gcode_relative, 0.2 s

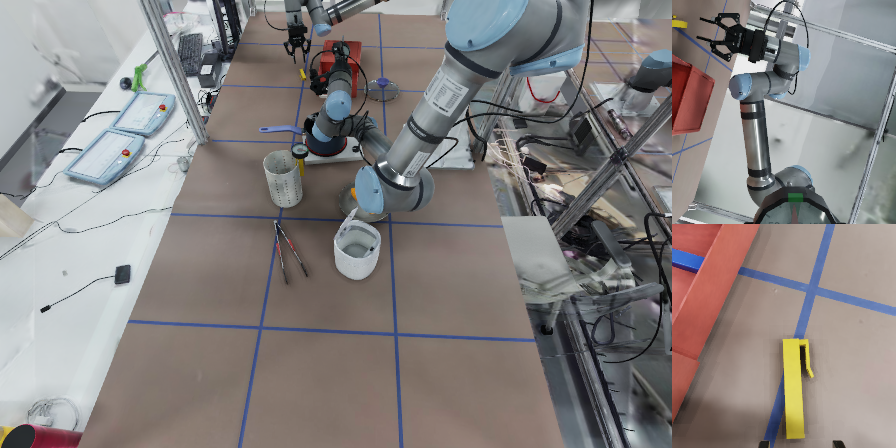R 623 -554 54, -8 28 -96, 96 29 1, 45. L 395 -76 362, -1 -100 1, 28 0 96, 56. Camera 369 1119 1017, 3 -57 -82, -100 -4 0

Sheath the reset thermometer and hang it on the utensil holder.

T1 G91 G1 X0.1 Y-0.4 Z0.1 A-0.2 B0.1 C0.2 S45.3
T2 G91 G1 X0.0 Y0.0 Z0.0 A0.0 B0.0 C0.0 S16.8
